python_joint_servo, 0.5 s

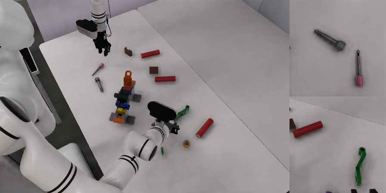R joints 20 95 -125 -74 -134 -22 -182, 453 -172 52, 61 36 -71, 50 -86 0, 24. L joints -58 -80 144 45 87 72 -41, 378 294 84, -6 -2 -100, -42 91 1, 27. Camera 115 -540 935, 29 50 -82, 86 -51 0
right.servo_j([0.354, 1.667, -2.189, -1.292, -2.338, -0.390, -3.171])
right.gripper.move(0.024)
left.servo_j([-1.009, -1.391, 2.513, 0.792, 1.516, 1.251, -0.716])
left.gripper.move(0.027)

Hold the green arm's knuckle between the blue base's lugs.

right.gripper.move(0.023)
left.servo_j([-0.996, -1.406, 2.506, 0.735, 1.507, 1.242, -0.700])
